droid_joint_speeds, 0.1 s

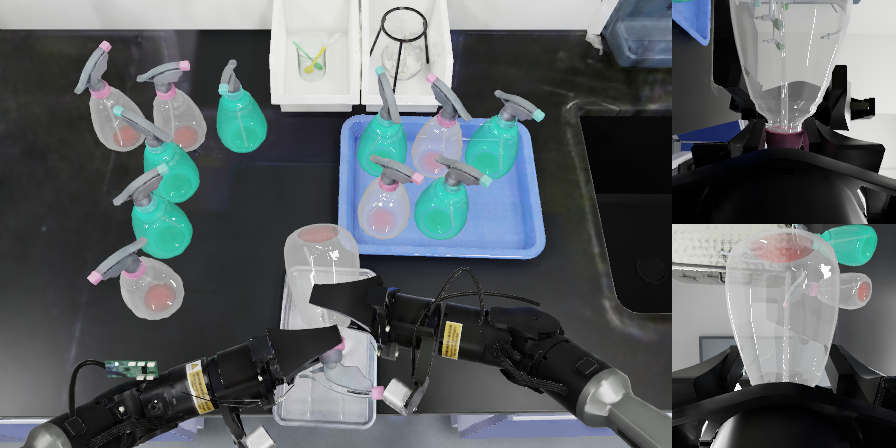R joints 34 73 -31 -64 -47 -47, 196 8 255, 25 95 -18, 3 -20 -98, 68. L joints -44 67 -16 34 -52 66, 154 7 252, 33 -94 -1, 1 0 100, 32. Camera 5 5 860, 44 -1 -90, 0 -100 1

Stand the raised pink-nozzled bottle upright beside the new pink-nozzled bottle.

[-0.01, 0.03, 0.02, 0.03, -0.03, -0.06, 0.68, -0.10, -0.02, 0.01, -0.17, 0.06, 0.10, 1.00]
